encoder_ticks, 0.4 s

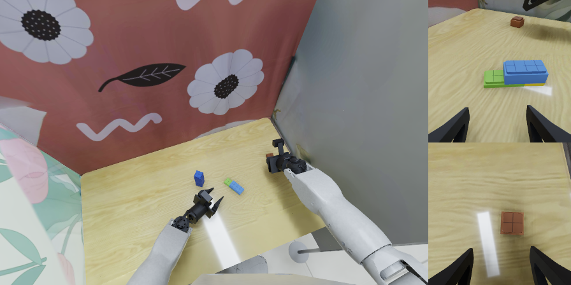R joints -5 -26 31 76 -34 -33 -8, 565 -209 72, 57 14 -81, 24 -97 0, 54. L joints -12 14 -23 -69 3 -21 21, 414 52 42, 68 -67 -30, -70 -72 1, 55. Torso joints -70. Base. Head 0 61. Camera 160 60 962, 49 0 -87, 0 -100 0
1990,1748,2397,2913,1663,1676,1958,54,1907,2212,1788,1262,2078,1806,2289,55,-70,0,0,2048,2048,2738

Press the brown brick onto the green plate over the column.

1986,1752,2388,2902,1659,1675,1948,56,1907,2212,1788,1262,2078,1806,2289,56,-70,0,0,2048,2048,2739
